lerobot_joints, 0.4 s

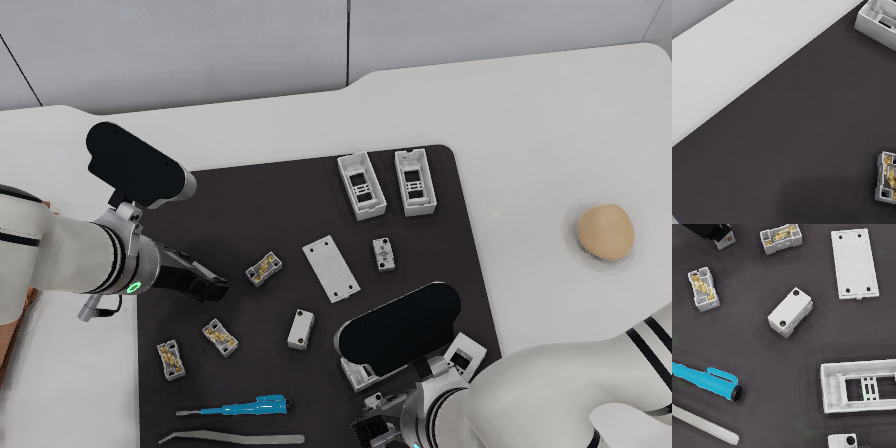R joints 66 100 7 103 -151 62 104, 257 -34 48, 30 17 -94, 34 -94 -6, 20. L joints -86 -90 40 -63 -65 -14 108, 432 142 43, 29 -27 -92, -67 -74 0, 48. Camera 92 34 789, 45 -6 -89, -13 -99 0
{"right_j1.pos": 65.8, "right_j2.pos": 100.1, "right_j3.pos": 7.1, "right_j4.pos": 103.5, "right_j5.pos": -150.8, "right_j6.pos": 62.4, "right_j7.pos": 103.8, "right_grip.pos": 32, "left_j1.pos": -86.1, "left_j2.pos": -89.8, "left_j3.pos": 39.7, "left_j4.pos": -63.2, "left_j5.pos": -65.2, "left_j6.pos": -13.7, "left_j7.pos": 108.4, "left_grip.pos": 77}

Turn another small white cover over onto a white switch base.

{"right_j1.pos": 64.3, "right_j2.pos": 89.9, "right_j3.pos": 8.9, "right_j4.pos": 101.6, "right_j5.pos": -134.6, "right_j6.pos": 40.5, "right_j7.pos": 92.8, "right_grip.pos": 0, "left_j1.pos": -69.7, "left_j2.pos": -72.3, "left_j3.pos": 13.3, "left_j4.pos": -78.7, "left_j5.pos": -64.7, "left_j6.pos": -4.1, "left_j7.pos": 134.1, "left_grip.pos": 79}
